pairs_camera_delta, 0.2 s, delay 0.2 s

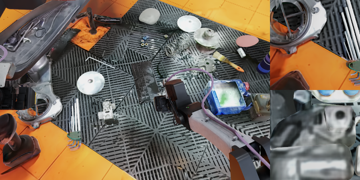R 135 38 862, -12 -16 98, 98 -16 9, 65. L -367 25 623, 3 8 100, 100 1 -3, 94. Camera 854, 0 -51 -86

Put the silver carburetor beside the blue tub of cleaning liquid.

R: position x=+45 y=+47 z=-34 rotation rx=+1.7 ry=+2.3 rz=+4.3 grip=-40 | L: position x=+0 y=+0 z=+0
